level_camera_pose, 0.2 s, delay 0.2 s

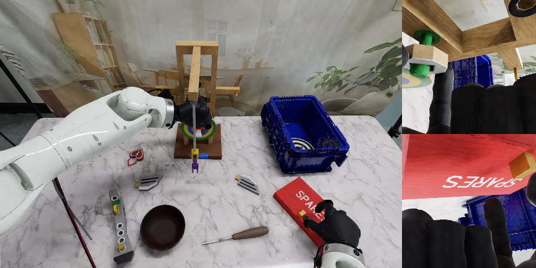R 333 638 263, -40 64 65, -85 0 -52, 31, tips -19 -136 198, -6 -170 192, -30 -138 94, -13 -137 83, 2 -129 80. L -10 472 549, 1 51 86, 100 -1 0, 37, tips -39 144 189, -26 180 184, -29 139 86, -18 136 76, 1 131 70. Camera 708, 0 73 68, 100 0 0
R583659316460564565415500448031t500500500i500500500m500500500r500500500l500500500 L497618387501551586600499500037t500500500i500500500m500500500r500500500l500500500

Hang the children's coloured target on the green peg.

R583660316460564565415500448034 L497618390501551586600499500000
